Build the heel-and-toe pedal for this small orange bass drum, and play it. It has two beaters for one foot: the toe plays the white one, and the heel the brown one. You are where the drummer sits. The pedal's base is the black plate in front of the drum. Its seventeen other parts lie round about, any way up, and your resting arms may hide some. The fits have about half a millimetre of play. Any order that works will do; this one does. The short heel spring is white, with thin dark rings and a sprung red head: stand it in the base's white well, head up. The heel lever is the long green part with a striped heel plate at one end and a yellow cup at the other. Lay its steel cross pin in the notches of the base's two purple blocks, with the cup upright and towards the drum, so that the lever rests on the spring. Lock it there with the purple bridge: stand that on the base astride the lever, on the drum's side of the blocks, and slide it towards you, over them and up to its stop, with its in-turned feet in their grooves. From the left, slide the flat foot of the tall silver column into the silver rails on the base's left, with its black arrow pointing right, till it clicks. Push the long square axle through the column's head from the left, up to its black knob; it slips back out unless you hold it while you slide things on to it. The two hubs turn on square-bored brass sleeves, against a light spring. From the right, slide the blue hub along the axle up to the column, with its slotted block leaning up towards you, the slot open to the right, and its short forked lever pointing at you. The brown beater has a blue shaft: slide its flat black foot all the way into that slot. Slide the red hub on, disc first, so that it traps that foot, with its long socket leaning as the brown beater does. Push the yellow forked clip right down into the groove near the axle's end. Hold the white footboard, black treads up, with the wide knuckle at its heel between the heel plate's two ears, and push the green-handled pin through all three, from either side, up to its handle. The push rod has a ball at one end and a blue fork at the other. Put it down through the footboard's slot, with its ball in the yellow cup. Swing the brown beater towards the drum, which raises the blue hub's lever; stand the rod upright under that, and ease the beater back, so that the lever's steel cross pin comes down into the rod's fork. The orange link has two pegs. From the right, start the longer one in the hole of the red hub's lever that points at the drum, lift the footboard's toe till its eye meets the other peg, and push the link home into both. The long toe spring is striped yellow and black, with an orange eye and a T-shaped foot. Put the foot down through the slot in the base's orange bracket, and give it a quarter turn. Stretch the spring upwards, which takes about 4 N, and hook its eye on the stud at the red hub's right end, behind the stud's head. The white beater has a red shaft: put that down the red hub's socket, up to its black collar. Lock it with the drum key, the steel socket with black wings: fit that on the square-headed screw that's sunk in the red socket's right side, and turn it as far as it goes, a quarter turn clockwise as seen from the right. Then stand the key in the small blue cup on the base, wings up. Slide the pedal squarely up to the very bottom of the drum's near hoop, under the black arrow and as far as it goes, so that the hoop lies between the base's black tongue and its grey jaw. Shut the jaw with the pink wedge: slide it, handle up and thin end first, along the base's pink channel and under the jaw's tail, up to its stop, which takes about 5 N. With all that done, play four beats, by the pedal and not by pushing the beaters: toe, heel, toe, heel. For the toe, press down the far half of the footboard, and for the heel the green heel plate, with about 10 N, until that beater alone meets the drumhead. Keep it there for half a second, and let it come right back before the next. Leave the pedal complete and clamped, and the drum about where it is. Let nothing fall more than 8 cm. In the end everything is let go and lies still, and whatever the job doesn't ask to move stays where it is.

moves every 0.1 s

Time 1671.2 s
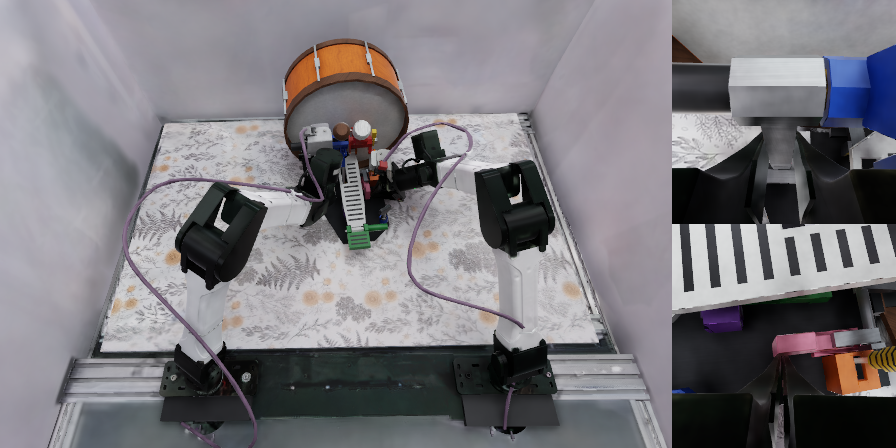C559 R519709397414549511506487599000 L485692414489531594599501511018

R493494483493500500500 L497498504
R493494483494500500500 L497498504
R493494483494500500500 L497498504
R493494483494500500500 L497498504
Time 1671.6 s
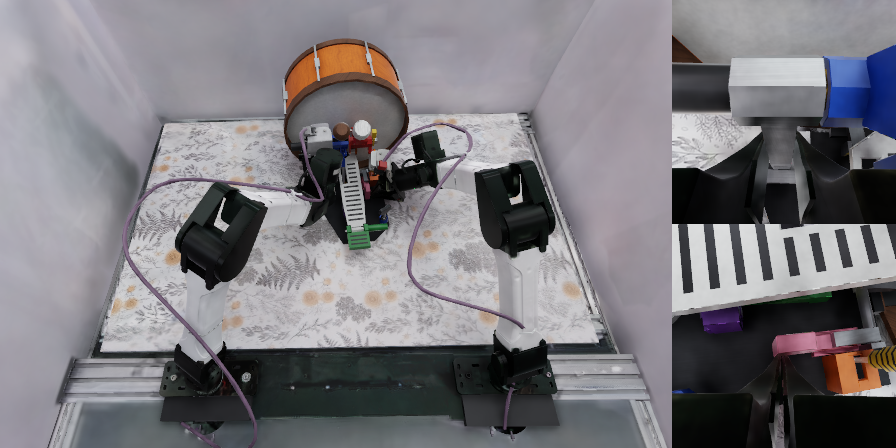C559 R519709397414550512507487599000 L485692414489531594599501511018

R493494483494499500500 L497498504
R494494486494498501500 L497498504
R494494488495498502500 L497498504
R494494492497497503500 L497498504
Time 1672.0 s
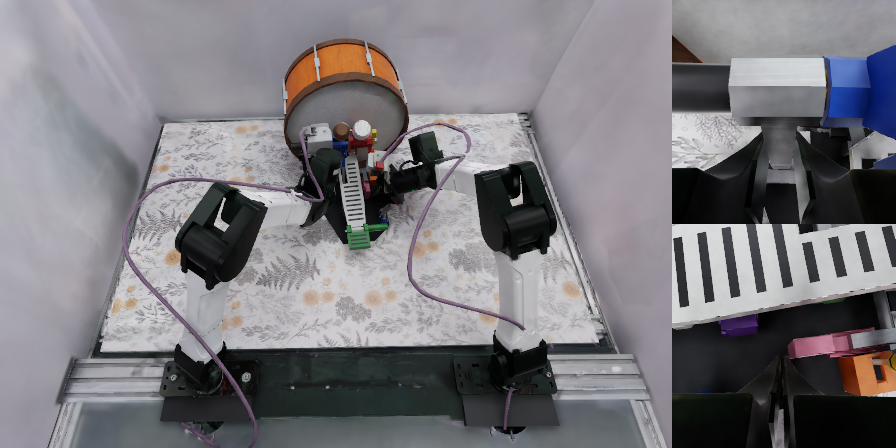C559 R518709394415552510507492599000 L485692414489531594599501511018

R496494496499498503500 L497498504
R501494501501499503500 L497498504
R503494504502500502500 L497498504
R503494505502500502500 L497498504
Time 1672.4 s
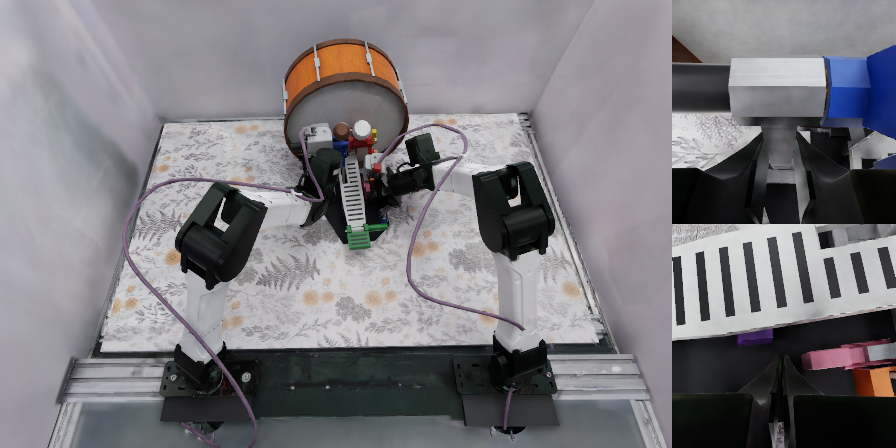C559 R516709391414551507505495600000 L485692414489531594599501511018

R502494505503500502500 L497498504
R501494505503500501500 L497498504
R502495505503500501500 L497498504
R501496505 L497498504
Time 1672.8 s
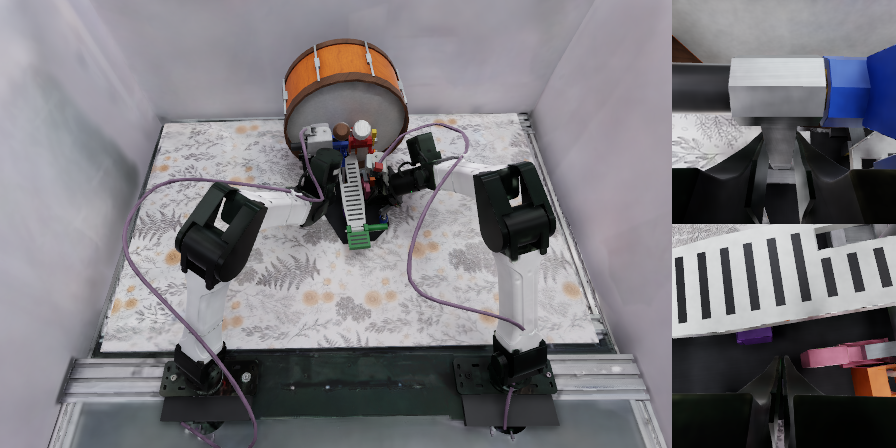C559 R517708392414551507505495600000 L485692414489531594599501511018

R500497504 L497498504
R499498503 L497498504
R499498503 L497498504
R499498503 L497498504
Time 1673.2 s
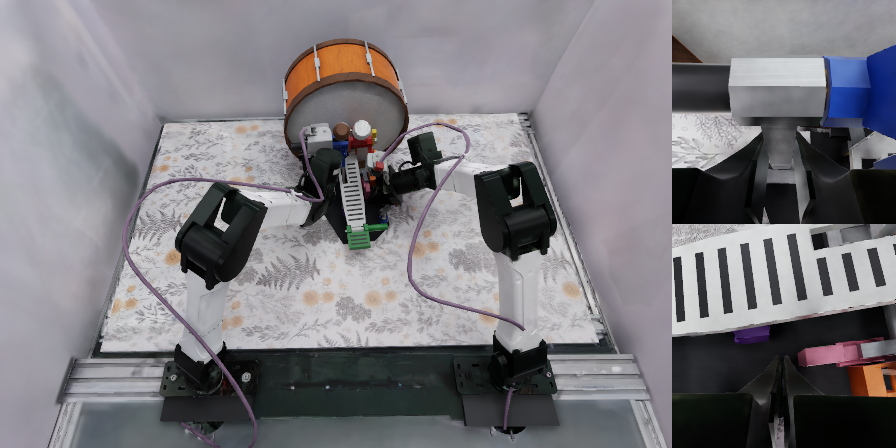C559 R517708392414550508505494600000 L485692414489531594599501511018

R499499502 L497498504
R499499502 L497498504
L497498504
L497498504
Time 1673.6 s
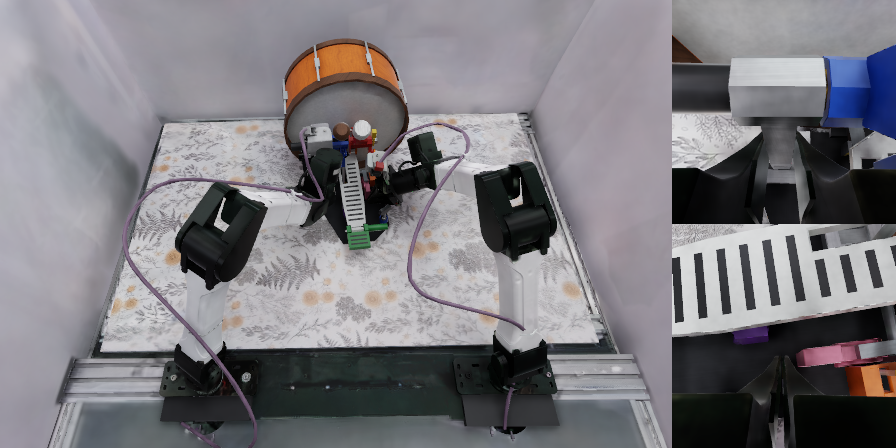C559 R517708392414550508505493600000 L485692414489531594599501511019

L497498504
L497498504
R500500501 L497498504
R500499504 L497498504
R499499506500501500500 L497498504
R499498509 L497498504
R500499510500502500500 L497498504
R501502508 L497498504
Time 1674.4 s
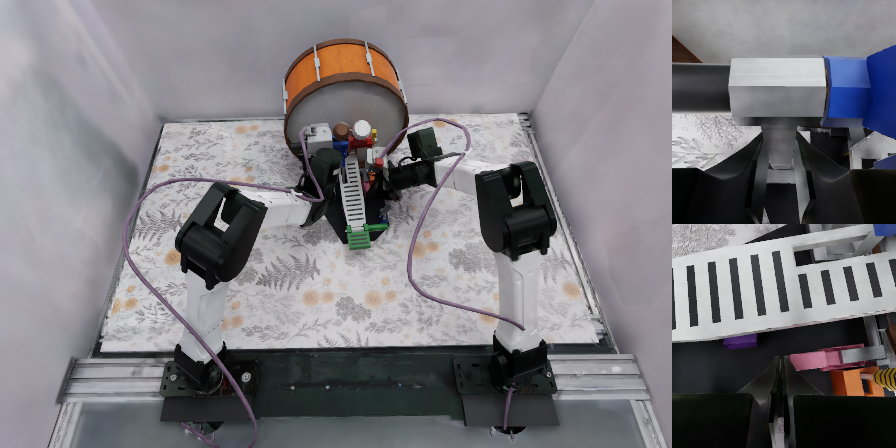C559 R516705395413549509505490599000 L485692414489531594599501511018

R503506507499502499500 L497498504
R503505510500502499500 L497498504
R503505510 L497498504
R504505513502503499500 L497498504
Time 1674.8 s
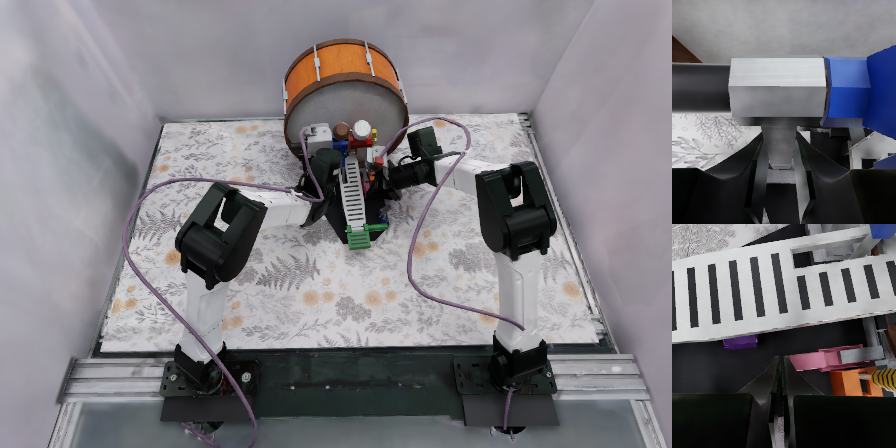C559 R516705395413549509505490599000 L485692414489531594599501511018

R504505516503503499500 L497498504
R504505516503503499500 L497498504
R504504519505503499500 L497498504
R505504521506503499500 L497498504
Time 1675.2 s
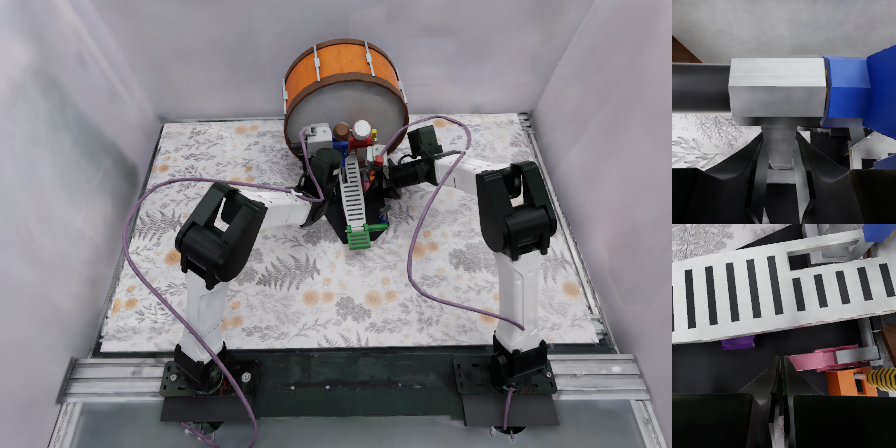C559 R516704395413549509505490599000 L485692414489531594599501511018

R505505520505503498500 L497498504
R505506521506503498500 L497498504
R505505524507503498500 L497498504
R505505524507503498500 L496498504
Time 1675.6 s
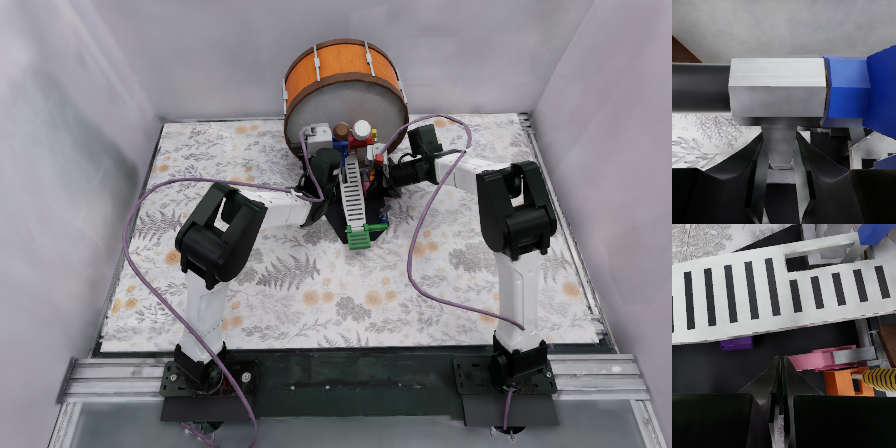C559 R516704396413549510505490599000 L485692414489531594599501511018

R505505527509504498500 L497498504
R506504530510504498500 L497498504
R506504531511504499500 L497498504
R506503532511504499500 L497498504
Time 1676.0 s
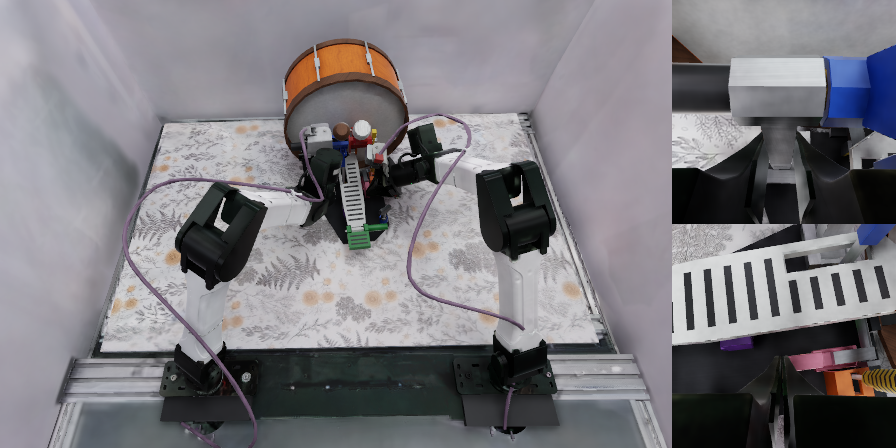C559 R516704396413549509505491599000 L485692414489531594599501511018

R506503532512504498500 L497498504
R506503532512504498500 L497498504
R506503532512504498500 L497498504
R506503532512504498500 L497498504
R506503532512504498500 L497498504
R506503532512504498500 L497498504
R506503532512504498500 L497498504
R506503532512504498500 L497498504
R507503534514505498500 L497498504
R507503537515505498500 L497498504
R508503539516505498500 L497498504
R508503542518505498500 L497498504
R508503542518505498500 L497498504
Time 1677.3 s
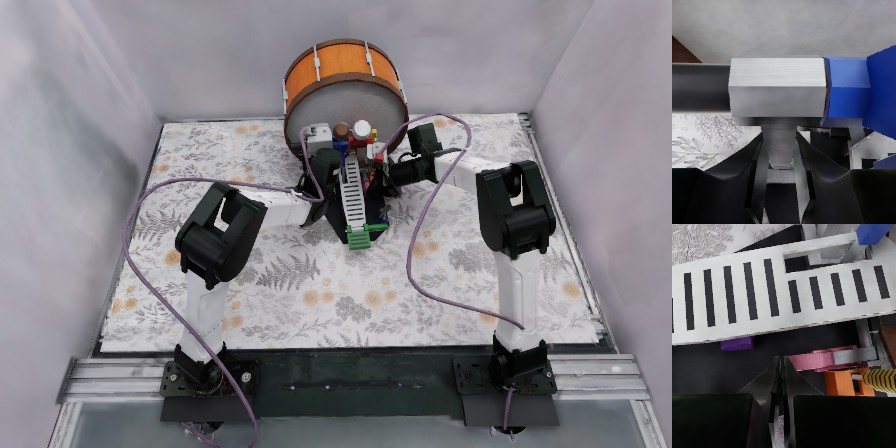C559 R516704396413549509505491600000 L485692414489531594599501511018

R508503541518505498500 L497498504
R508503541518506498500 L497498504
R508503541518506498500 L497498504
R508503541518506498500 L497498504
R508503541518506497500 L497498504
R508503541518506497500 L497498504
R508503541518506498500 L497498504
R506502531513504498500 L499499503501500500490
R504501520508503499500 L501500501
R502501510504502499500 L501499501500501500518
R501501500500500500500 L500500501500500500518
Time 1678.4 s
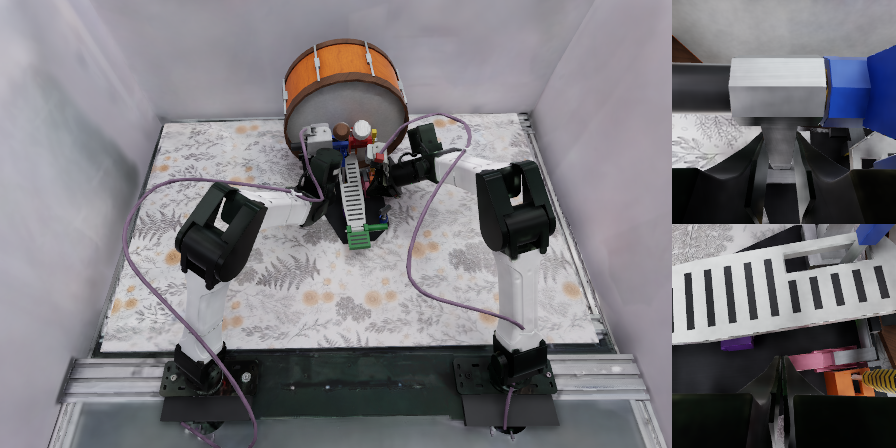C559 R516704396413548508505492600000 L485692414490532594599500511026

R501501499 L500500501500500500517
R501501497 L500497502
R504498495 L501494498502500503500
R508496493 L502492495503500503500
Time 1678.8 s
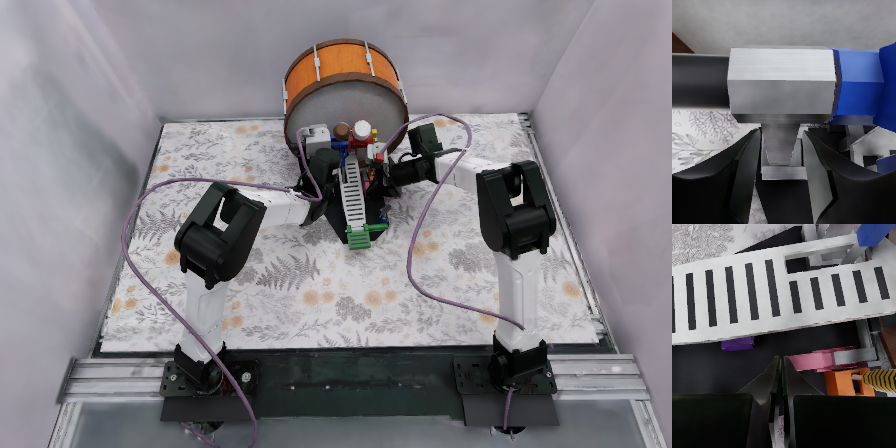C559 R516703396413548509505491599000 L485693413490534594599499511035

R514491493500500499514 L503490488503500503500
R517489494499501499507 L503488482503500503500
R516493492497500499506 L503487481503500503500
R516494495 L503481482504500502500
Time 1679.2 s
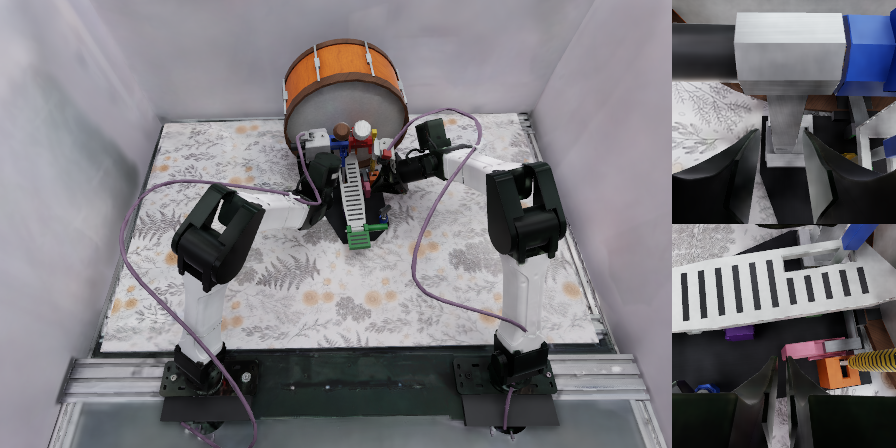C559 R520698396413548510505488599005 L485694410491535593600500510035

R514498492496500499500 L504480484505499502500
R510499490495500499500 L501483484504498502500
R509498491495500499500 L501486485504498503500
R508497492496500499500 L500488486503498503500
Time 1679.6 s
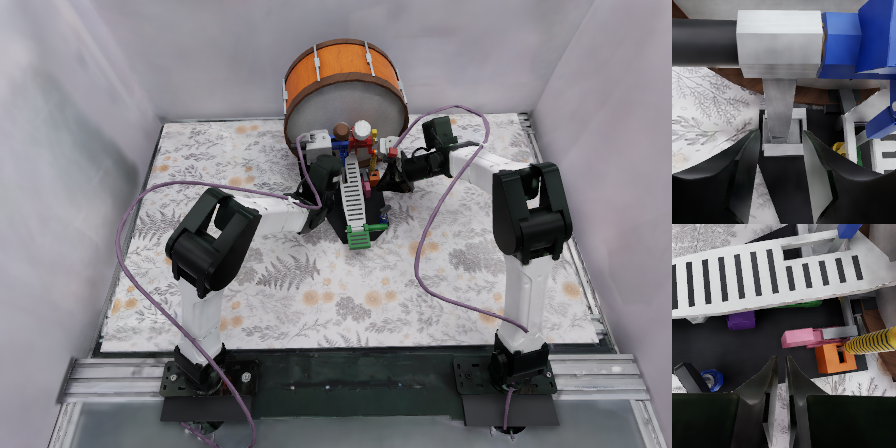C559 R523697395413548510506488599005 L486692407492534594600499509035

R508496492496499500500 L500488486503498503500
R508496493496499500500 L500487486503498502500
R506497494496500500500 L499488487503498503500
R504497495 L499489490503498503500
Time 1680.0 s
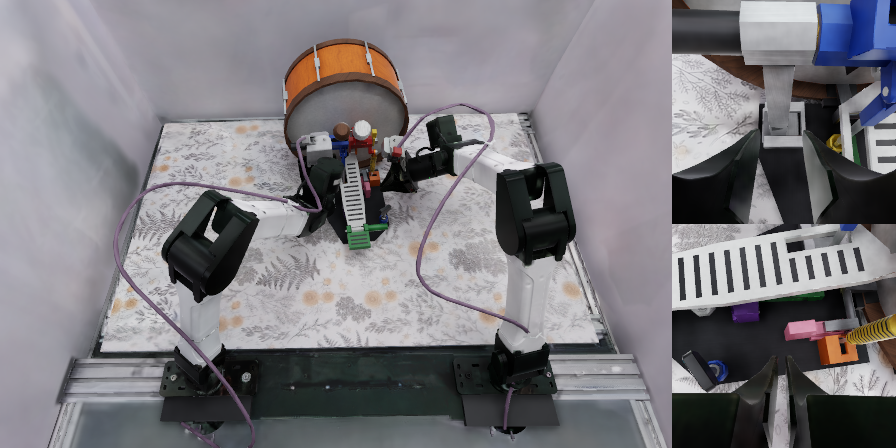C559 R525696394413549510505490599005 L486691405492534594600499509035

R502497495 L498491493503498503500
R501498495 L498492494503498503500
R501499495 L498493494503498503500
R501500495497500500500 L498493494503498503500
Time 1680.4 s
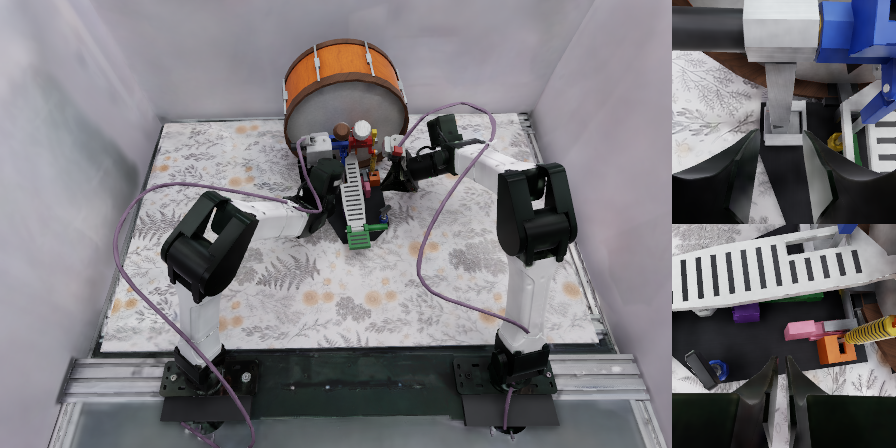C559 R525695394413549510505490599005 L486691404491534594599499510035

R501501496 L499492495503499503500
R501500497 L500491498503499502500
L500492501
L500495501
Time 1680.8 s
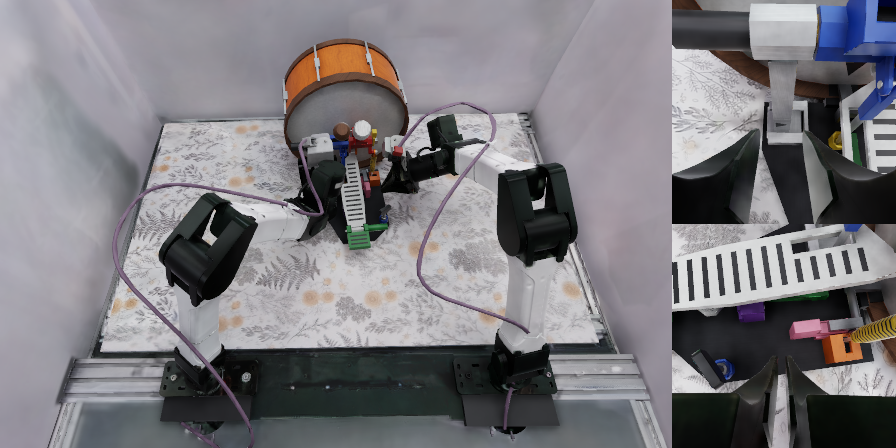C559 R525695393413549509505492600005 L486689403489531594599501511035

hold
hold
hold
hold
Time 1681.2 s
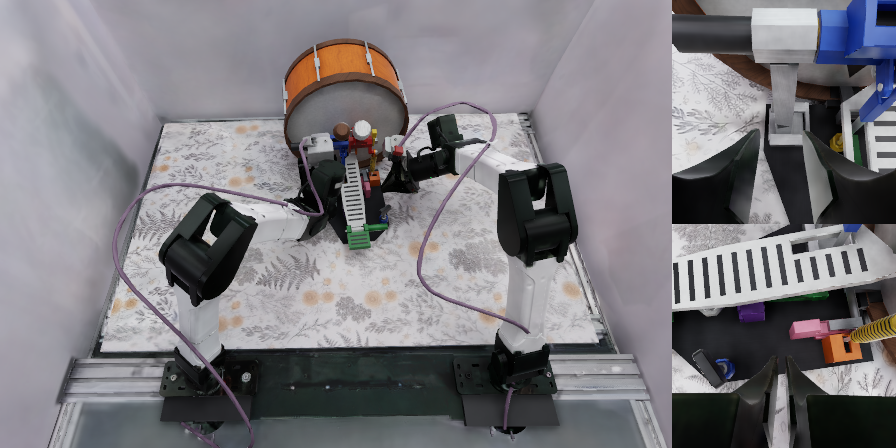C559 R525695393413549509505492599005 L486688403489531594599501512035

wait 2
L497499497499501497500
L493497494500501494500
L486496484498501488464
L484495476498502482464
L484498479497502476478
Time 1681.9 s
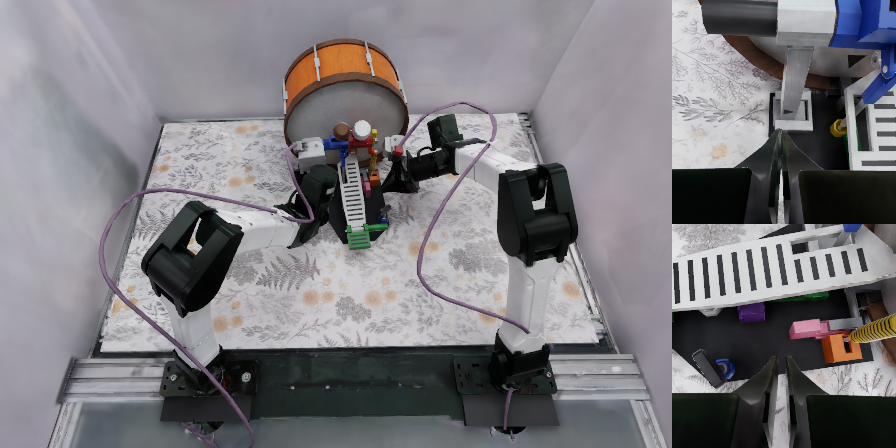C559 R525695393413549509505492599005 L483686397493532594599493510000

L484504485495502473500
L490514497494502471500
L495522503492503471500
L499523506492503471500
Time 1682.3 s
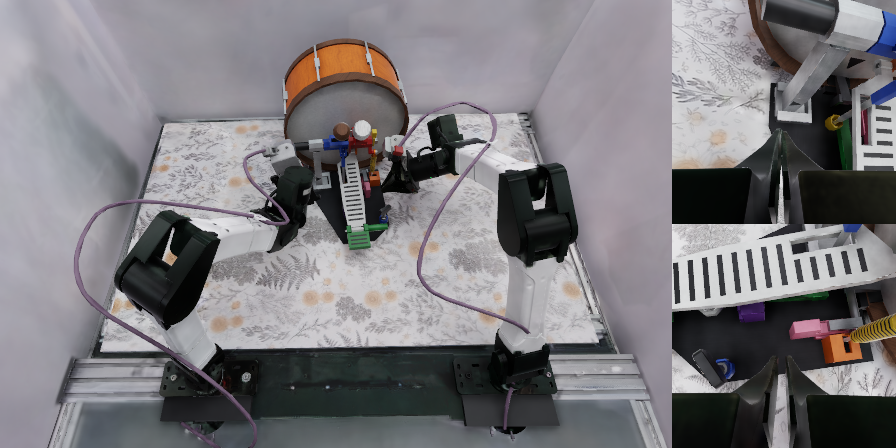C559 R525695393413549509505492599005 L477687395500536593595470511000

L501522507492503470500
L501522507492503470500
L501524506491503471500
L500526505490503471500
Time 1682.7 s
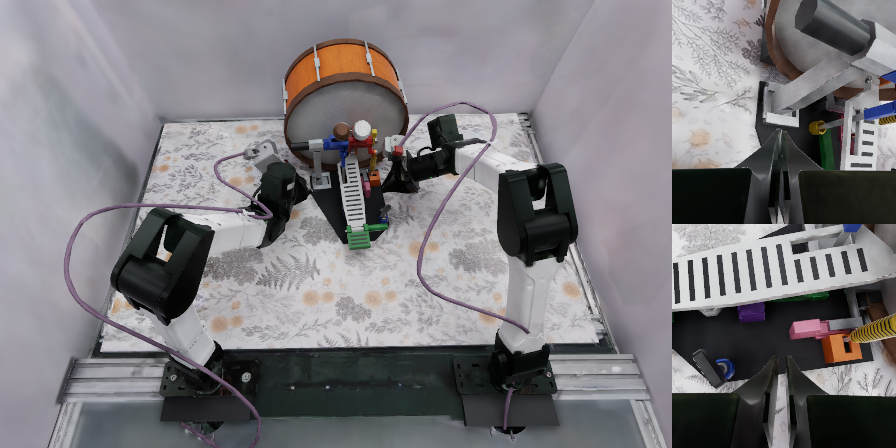C559 R525695393413549509505492599005 L476689398510539591584448513000

L500526503489503471500
L501525505489503471500
L501523507489502471500
L505525515489502472500
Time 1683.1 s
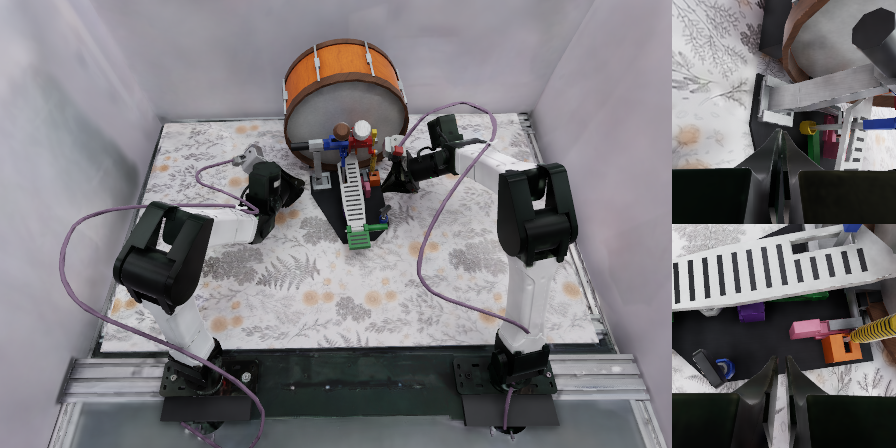C559 R525695393413549509505492599005 L474694400520543588569430519000

L509525521490502475500
L511520525492502478500
L511512526495502481500
L508506523497502484500
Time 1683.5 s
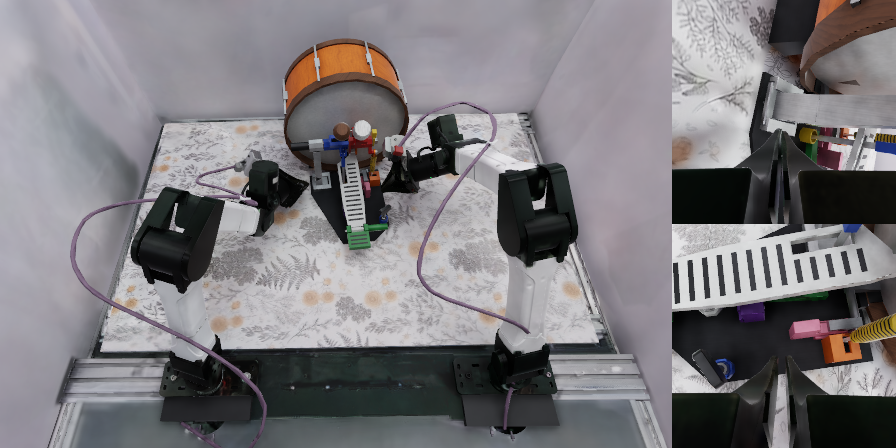C559 R525695393413549509505491599005 L476701405527547584556421526000

L505505520498501486500
L503506517498501489500
L503507514498501490500
L502507514498501491500
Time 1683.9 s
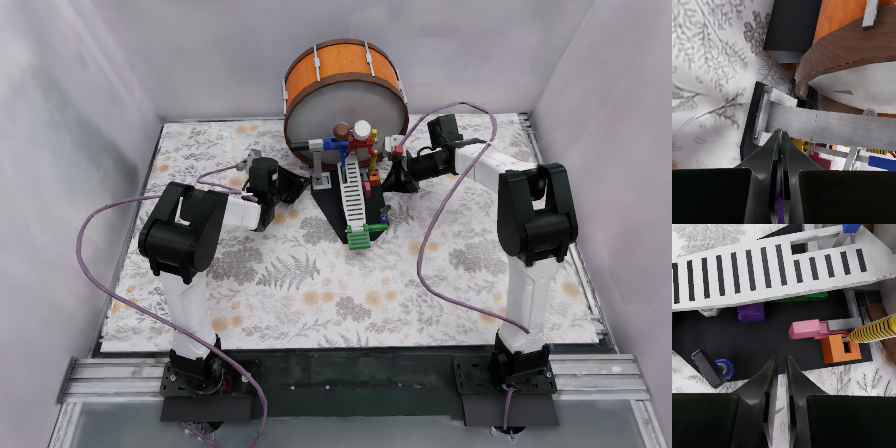C559 R525695393413549509505491599005 L477702408531546583550418527000

L501507514498501492500
L500508514498501492500
L500507513498501493500
L500506510498501494500
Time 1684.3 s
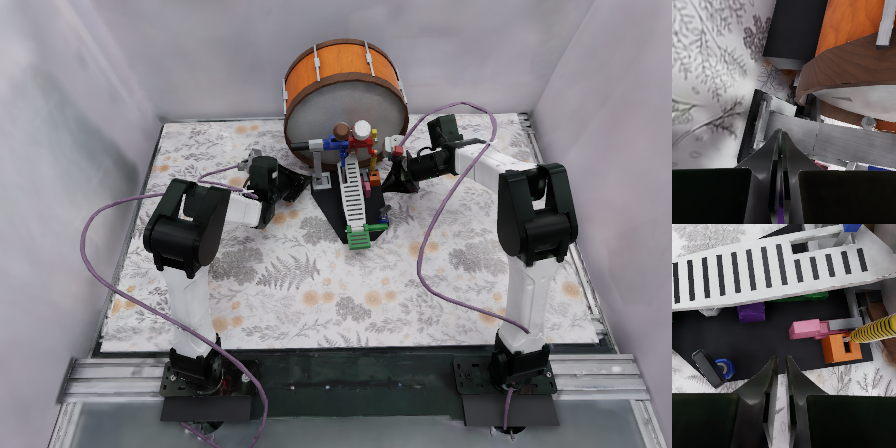C559 R525695393413549509505491599005 L478703411533546583547416528000

L500504508499501495500
L499504506499500496500
L498504506499500496500
L498505506499500497500
